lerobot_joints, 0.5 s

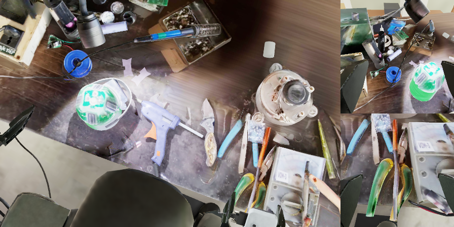R joints 29 -42 29 -29 27 -2 -23, 148 -169 56, 81 8 -58, 10 -100 0, 82. L joints 12 17 79 -41 -22 50 -82, 152 292 226, 91 -30 -27, -30 -95 5, 82. Camera 111 -7 1017, 14 6 -99, 39 -92 0
{"right_j1.pos": 29.1, "right_j2.pos": -42.5, "right_j3.pos": 29.0, "right_j4.pos": -28.6, "right_j5.pos": 26.7, "right_j6.pos": -1.7, "right_j7.pos": -23.1, "right_grip.pos": 100, "left_j1.pos": 11.9, "left_j2.pos": 17.1, "left_j3.pos": 79.2, "left_j4.pos": -40.6, "left_j5.pos": -22.1, "left_j6.pos": 50.3, "left_j7.pos": -81.9, "left_grip.pos": 100}

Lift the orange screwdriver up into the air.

{"right_j1.pos": 29.5, "right_j2.pos": -42.5, "right_j3.pos": 29.1, "right_j4.pos": -28.9, "right_j5.pos": 27.0, "right_j6.pos": -1.7, "right_j7.pos": -23.1, "right_grip.pos": 95, "left_j1.pos": 11.9, "left_j2.pos": 17.1, "left_j3.pos": 79.2, "left_j4.pos": -40.6, "left_j5.pos": -22.0, "left_j6.pos": 50.3, "left_j7.pos": -81.9, "left_grip.pos": 100}
